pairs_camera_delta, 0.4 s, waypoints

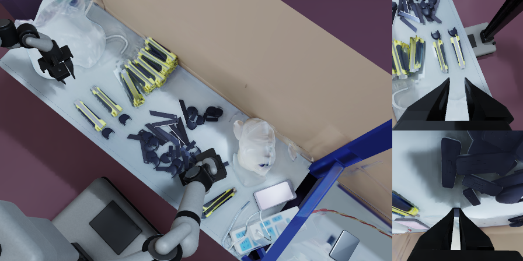R 76 120 1366, 35 9 93, -39 -89 23, 10. L -410 -167 1319, 25 63 74, -86 49 -13, 30. Camera 1368, 0 -24 -97

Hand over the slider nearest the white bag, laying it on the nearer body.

R: position x=-4 y=-8 z=-41 rotation rx=+0.0 ry=+0.0 rz=+0.1 grip=-10 | L: position x=+0 y=+0 z=+0 grip=-1
